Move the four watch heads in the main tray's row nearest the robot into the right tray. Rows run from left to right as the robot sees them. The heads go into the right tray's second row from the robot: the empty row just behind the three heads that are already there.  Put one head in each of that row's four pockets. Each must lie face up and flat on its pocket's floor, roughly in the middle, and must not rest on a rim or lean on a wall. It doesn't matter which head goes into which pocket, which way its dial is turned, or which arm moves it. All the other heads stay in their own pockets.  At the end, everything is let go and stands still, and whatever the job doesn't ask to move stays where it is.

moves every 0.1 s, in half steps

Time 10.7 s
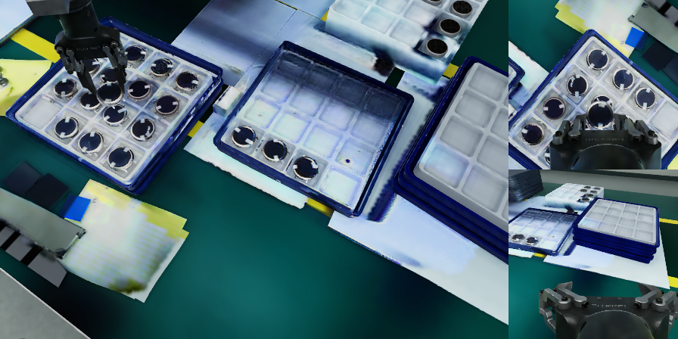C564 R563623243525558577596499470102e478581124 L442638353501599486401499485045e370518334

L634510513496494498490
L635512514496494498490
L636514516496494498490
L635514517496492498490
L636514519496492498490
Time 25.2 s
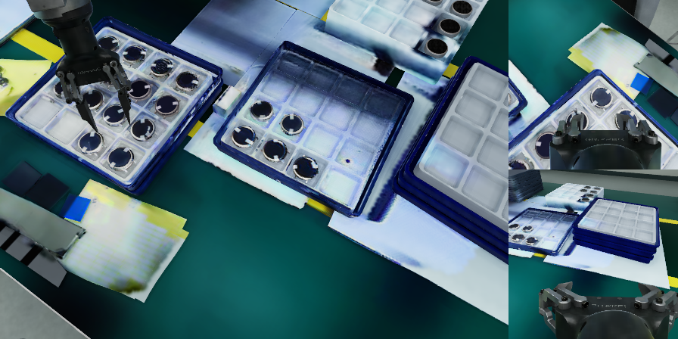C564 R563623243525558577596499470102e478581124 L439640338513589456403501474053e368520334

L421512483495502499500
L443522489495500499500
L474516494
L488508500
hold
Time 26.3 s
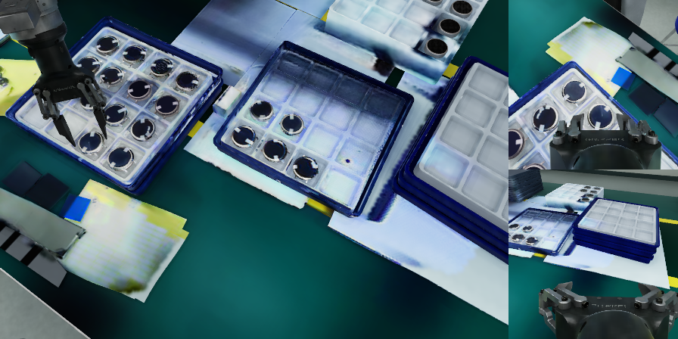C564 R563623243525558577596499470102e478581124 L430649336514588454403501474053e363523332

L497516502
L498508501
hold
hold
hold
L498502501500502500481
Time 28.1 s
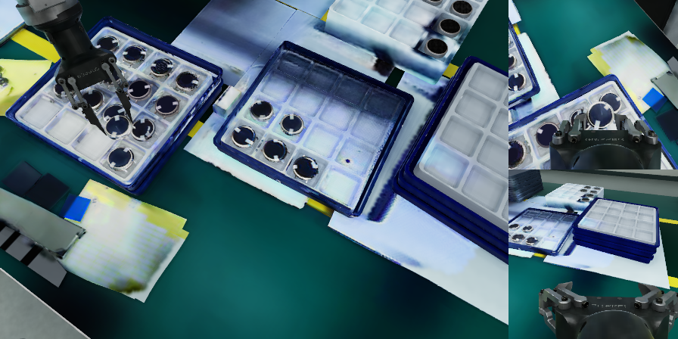C564 R563623243525558577596499470102e478581124 L448640338526588460416501446045e364521332

L620502500500456500490
L620506500499454498490
L617506499499454498490
L619506498500456500490
L622504499500456500490
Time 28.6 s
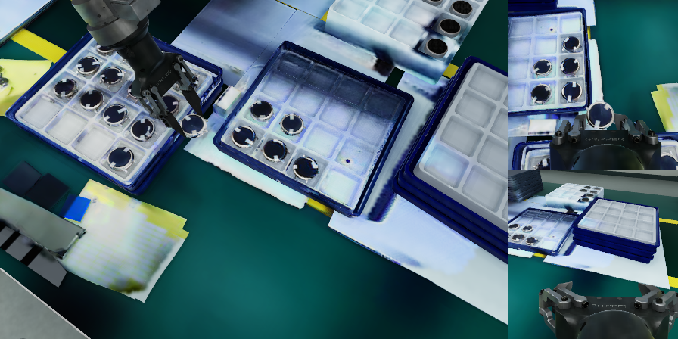C564 R563623243525558577596499470102e478581124 L479641340541588476447501415045e378523338

L622504499500454500490
L620506500499454498490
L619506498499454498490
L619506503500454500490
L622504503500454500490e602516508
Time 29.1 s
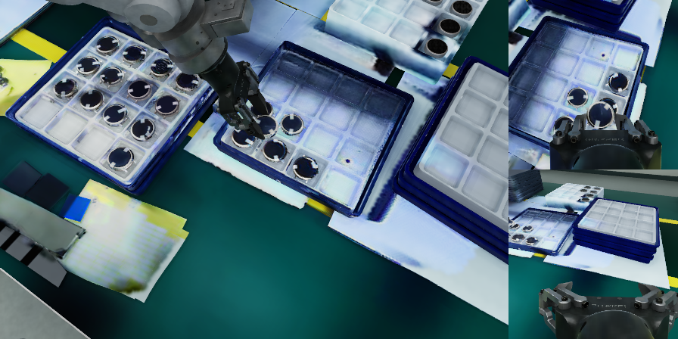C564 R563623243525558577596499470102e478581124 L510643341547588495488501401045e396531341

L623504505499454498490e610510503
L605512511502458499490
L594522511500462500490
L565534504500470500490e581516488
L543536507502476499490e569500488
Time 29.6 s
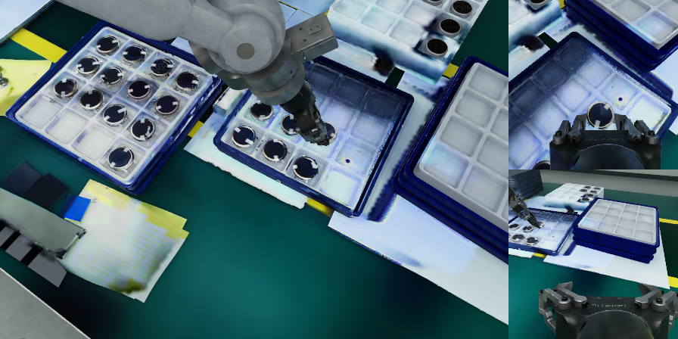C564 R563623243525558577596499470102e478581124 L533649342547588511522500402045e419536341

L511524512503488501490
L504506507
L500498504
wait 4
L499510503
L497520499
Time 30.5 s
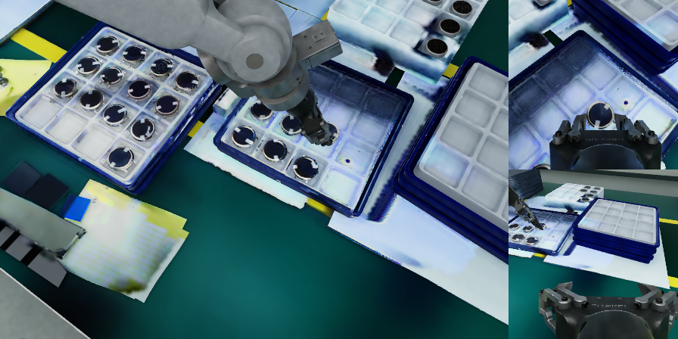C564 R563623243525558577596499470102e478581124 L534651343547587513525501403045e423535340

L495528499e527486494
L498526497e534476492
L501516502
L501512502
L501508497e522482494
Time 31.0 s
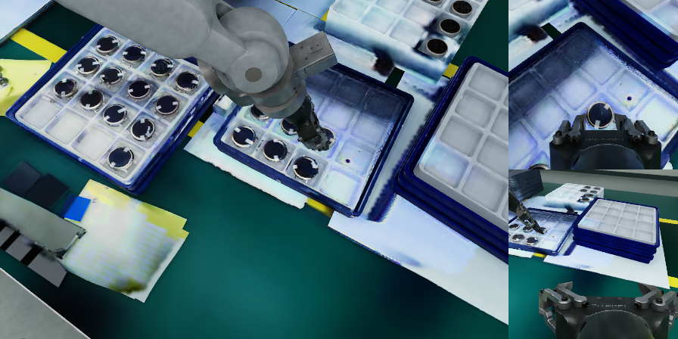C564 R563623243525558577596499470102e478581124 L533656343547587513526501403045e427533339

L500506496e526476492
hold
hold
hold
hold
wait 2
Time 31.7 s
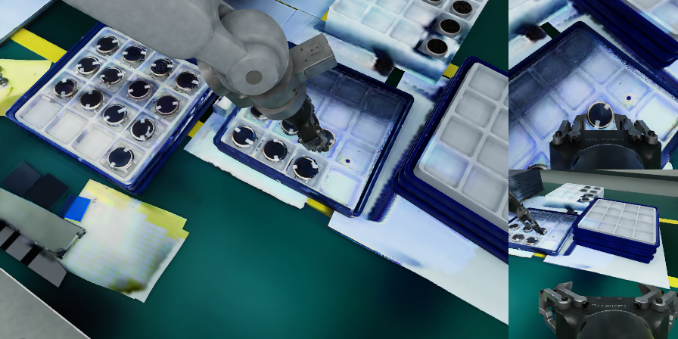C564 R563623243525558577596499470102e478581124 L533656343547588513525501403045e429531338

L499502498498500501514
L499502498498500501508
L500500500500500500505
hold
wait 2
L501482497
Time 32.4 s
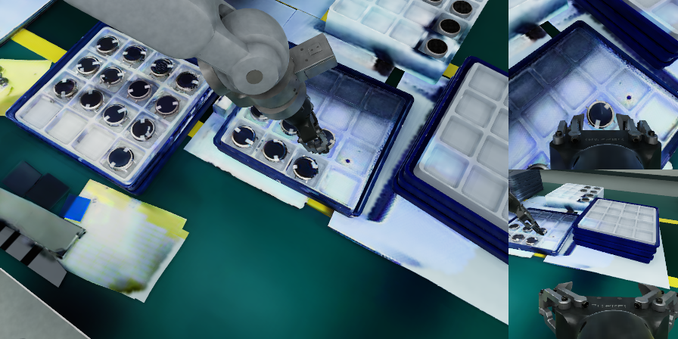C564 R563623243525558577596499470102e478581124 L533656343546588513525501403053e428530338

L499464498
L490444499503512485500
L477438500508524470500e419458516
L446456490505530465500e396470516
L434468478502534464500
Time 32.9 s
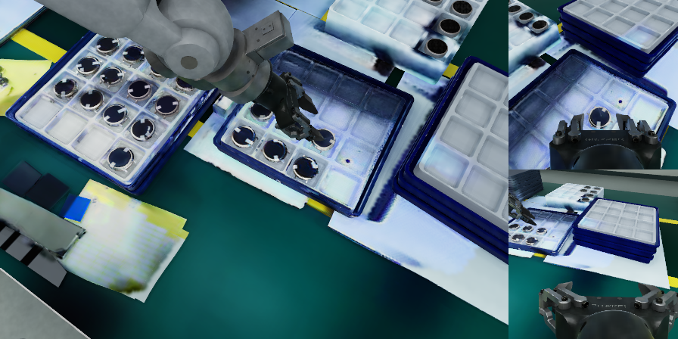C564 R563623243525558577596499470102e478581124 L528643342566575506508502400053e413524341

L420484481499534466500
L420490481498534464500
L414498487495536468500
L409504490495536471500
L406500501494538473500
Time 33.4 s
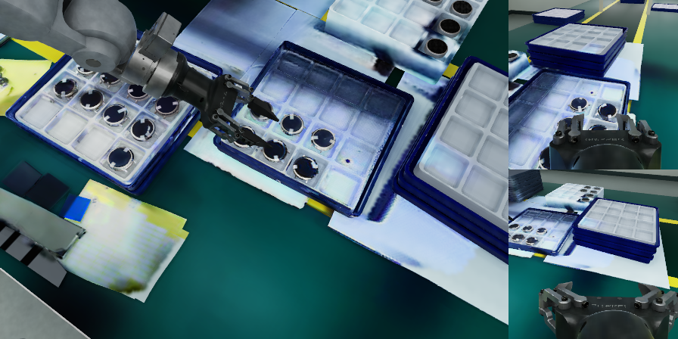C564 R563623243525558577596499470102e478581124 L507640335583550476472500404053e391529341

L396502500493542481500
L392502505498544489500
L389502504501546495500
L391502503506546506500
L395502505511544512500
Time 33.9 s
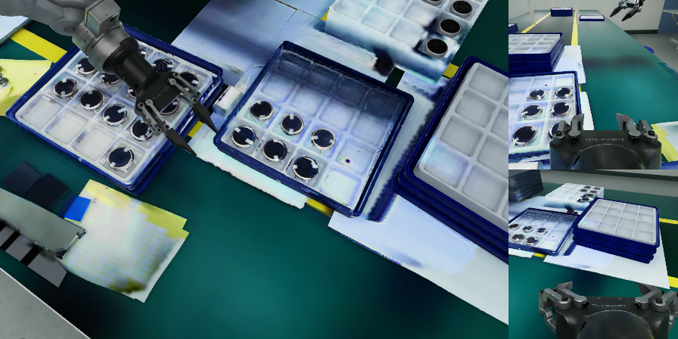C564 R563623243525558577596499470102e478581124 L479640331567546442434500425053e385533340

L404494502518544515500
L408498497523542519500e476470495
L418494494526538517500e464466490
L425492490527536515500
L428494486530536515500
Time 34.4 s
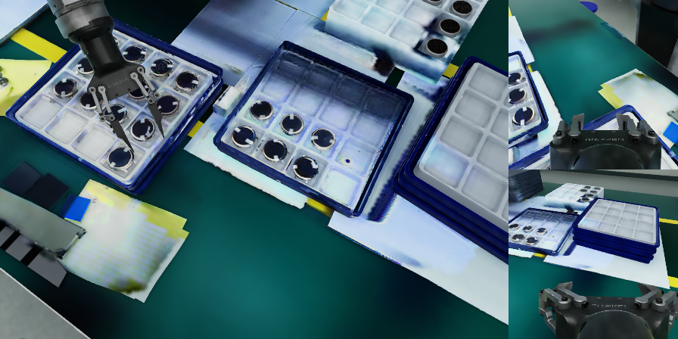C564 R563623243525558577596499470102e478581124 L456640330534569436411501454053e381524339

L428498484532536516500
L440510484530532513500e456476484
L453518483527528507500e460492486
L479510487513514502500
L498498489
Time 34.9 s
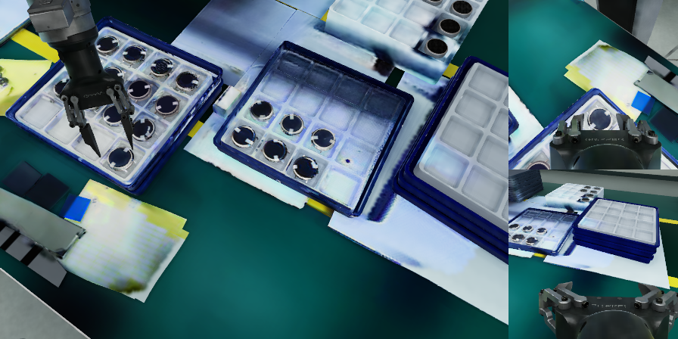C564 R563623243525558577596499470102e478581124 L444643328515584447403501475053e374518336

hold
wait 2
L498512501
L497528502
L496532500
L498526501
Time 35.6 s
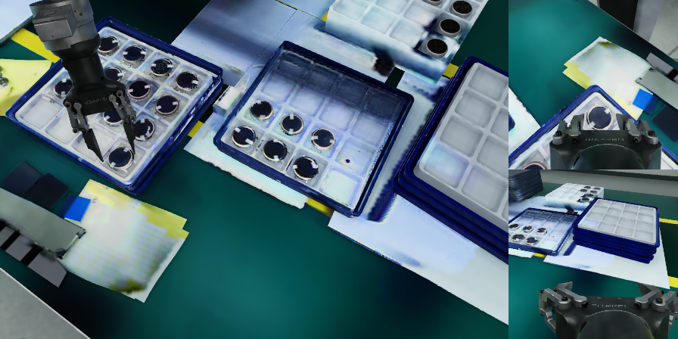C564 R563623243525558577596499470102e478581124 L443647328515584447403501474053e376520337

L499520503
L499516503e496516500
L499508503e493512500
L498504501
hold
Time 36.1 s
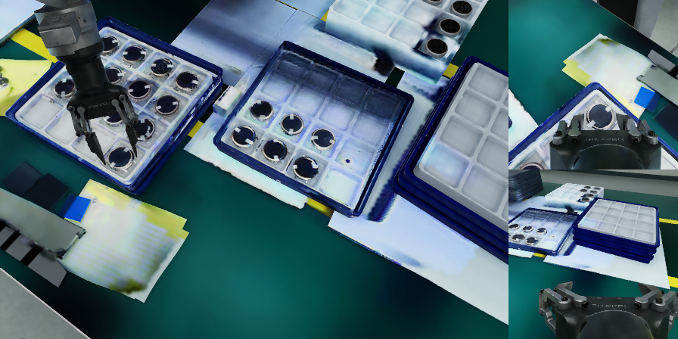C564 R563623243525558577596499470102e478581124 L444650328515584447403501475053e376522337

hold
L499502503503500501482
L499502503503500501482
L501500497500500500487
L500500500500500500490
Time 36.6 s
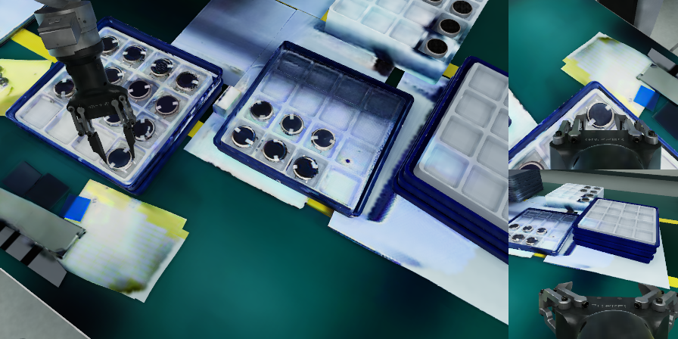C564 R563623243525558577596499470102e478581124 L443650328514584448403501475045e376522337

L500500500500500500490
L500500500500500500490
L500484500
L501466502
L526452501500488500490
L547446501500476500490
L582462501500464500490
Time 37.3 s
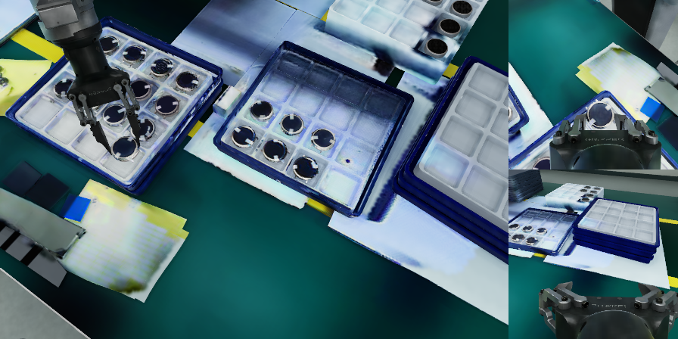C564 R563623243525558577596499470102e478581124 L450641329521584450408501462045e374519336

L606480504500456500490
L617496502500456500490
L617504499500456500490
L617508499500454500490e539520515
L617508499500454500490e540524514
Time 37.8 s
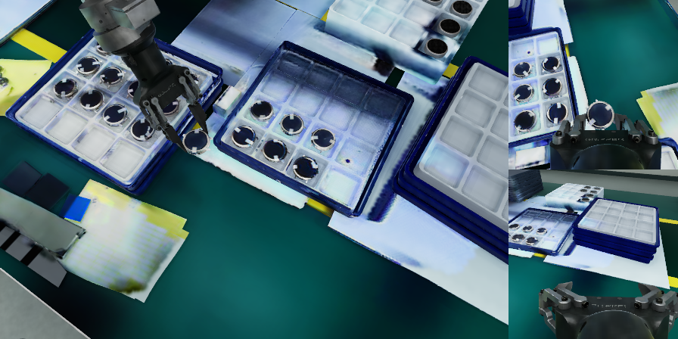C564 R563623243525558577596499470102e478581124 L481640331541584465433501426045e382521339

L619508498500454500490
L621508497500456500490
L619508498500456500490
L620508500500454500490
L619506503500454500490
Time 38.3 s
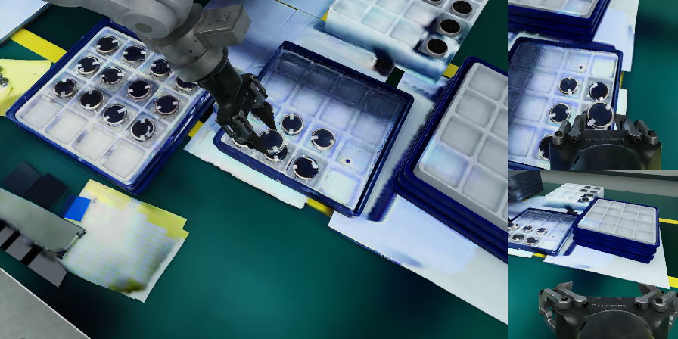C564 R563623243525558577596499470102e478581124 L512642333552584485471501404045e398528341

L618506501500454500490e596518502
L619508503500454500490e606512496
L617510506501456502490
L607518510501458502490
L598522506502462499490e604524477
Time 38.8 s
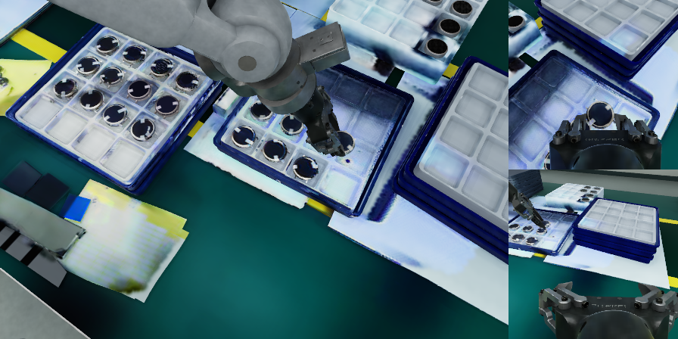C564 R563623243525558577596499470102e478581124 L541645334553584507512500401045e421535340

L566532506500470500490e585510476
L538538510503476501490
L514528513503486501490
L505512497e515498494
L503498501e508488498
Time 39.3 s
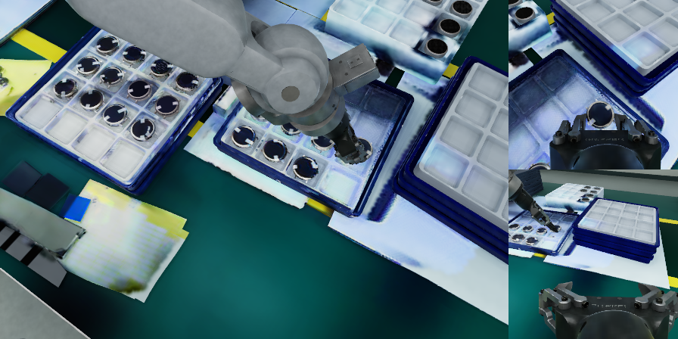C564 R563623243525558577596499470102e478581124 L548650335552584515526501403045e433537337

L503498501
hold
hold
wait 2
L497504499
L494508497
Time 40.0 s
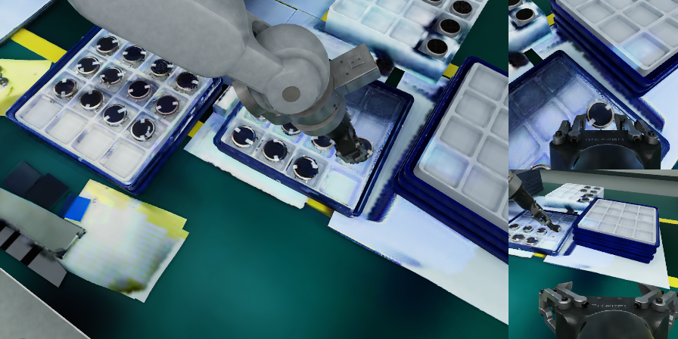C564 R563623243525558577596499470102e478581124 L548650335552584515526501403045e434537336

L494514497e513484495
L495520496e519484493
L497520499
L499520503
L498520501
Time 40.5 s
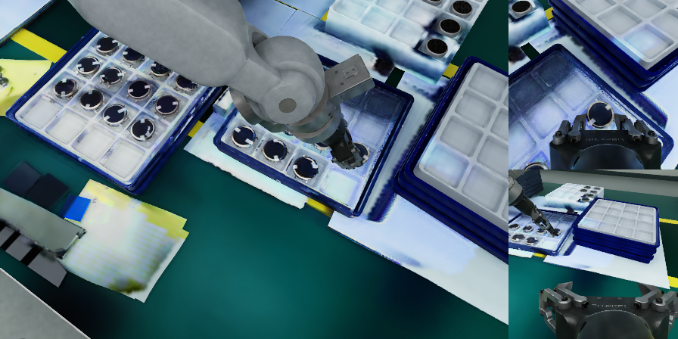C564 R563623243525558577596499470102e478581124 L547655334552584515526501403045e436536335

L499514498
L500508500e513488495
L500506500e515484494
hold
hold
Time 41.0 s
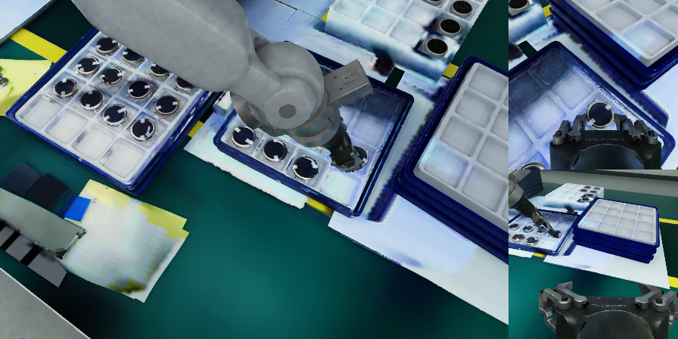C564 R563623243525558577596499470102e478581124 L547656334552584515526501403045e438535335

hold
hold
L498500501500500500514
L498500501500500500508
L500500500500500500505
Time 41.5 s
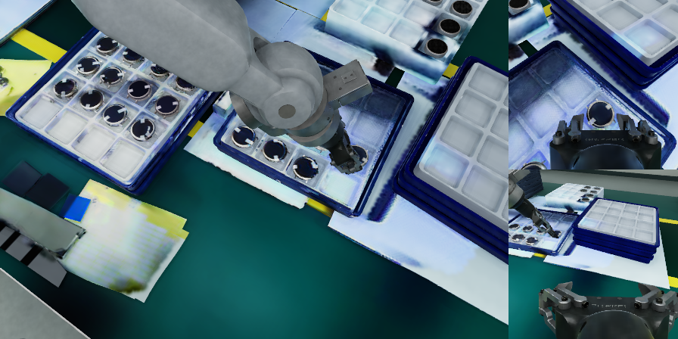C564 R563623243525558577596499470102e478581124 L547656334552584515526501403053e438534335

hold
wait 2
L500486500
L500470500
L489452497
L477442492
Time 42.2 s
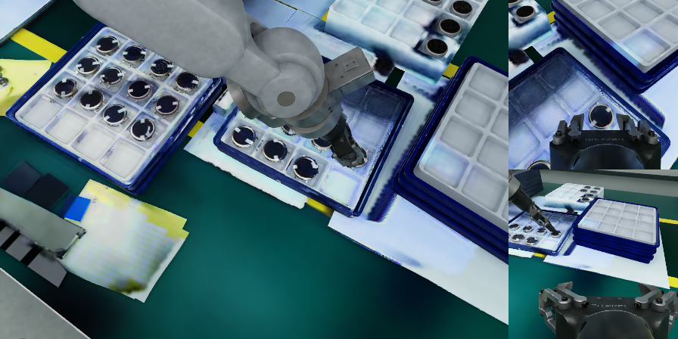C564 R563623243525558577596499470102e478581124 L546649335552584515526501403053e435530336

L453448483
L438456476
L436476472
L448488474
L469498483
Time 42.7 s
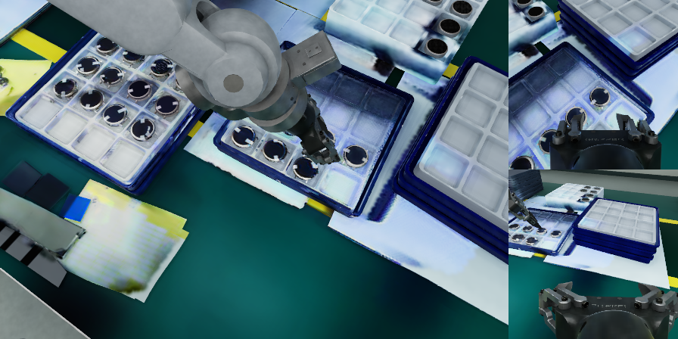C564 R563623243525558577596499470102e478581124 L534641331552584515526501403053e425523339

L489498493
hold
hold
hold
hold
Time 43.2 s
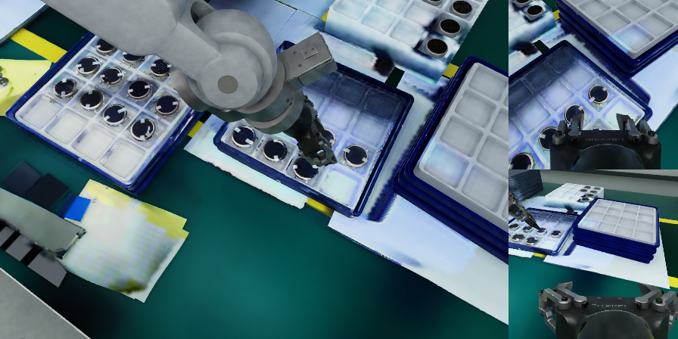C564 R563623243525558577596499470102e478581124 L533641330552584515526501403053e424522339

hold
hold
hold
hold
hold
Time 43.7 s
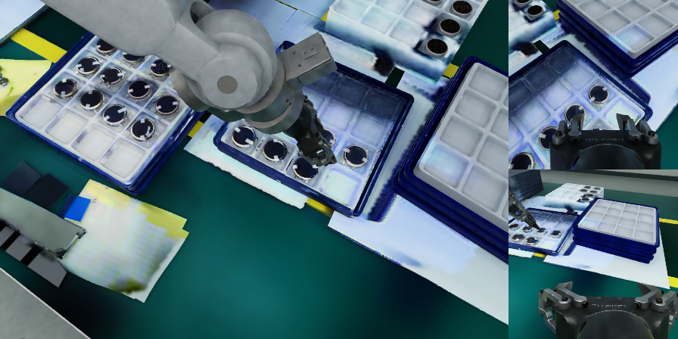C564 R563623243525558577596499470102e478581124 L533641330552584515526501403053e424522339

hold
hold
hold
hold
hold
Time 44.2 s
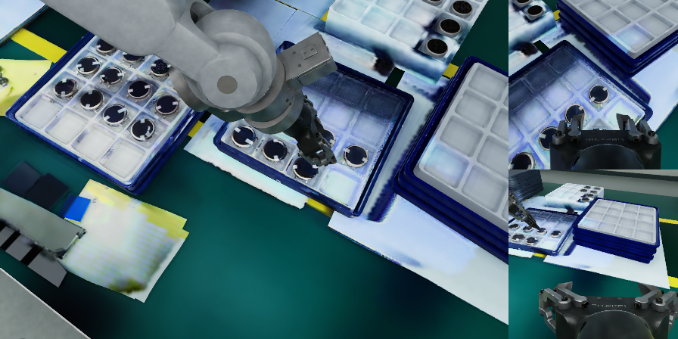C564 R563623243525558577596499470102e478581124 L533641330552584515526501403053e424522339

done
